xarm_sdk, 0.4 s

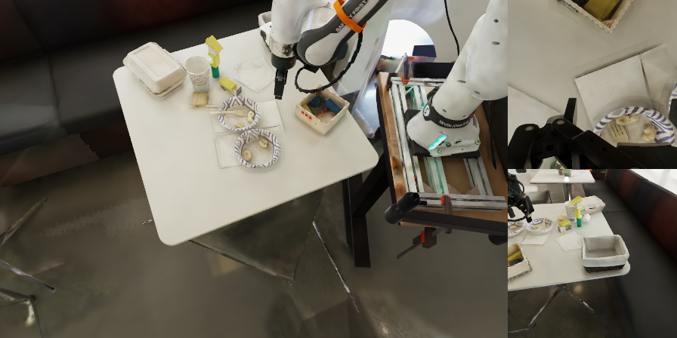R 495 -94 140, 0 0 -100, 12 99 0, 88. Camera 544 643 975, 2 -46 -89, -100 -6 0
arm.set_servo_cartesian([494.8, -94.0, 140.3, 180.0, 0.2, 172.9])
arm.set_gripper_position(850)

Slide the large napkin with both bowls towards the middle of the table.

finish()
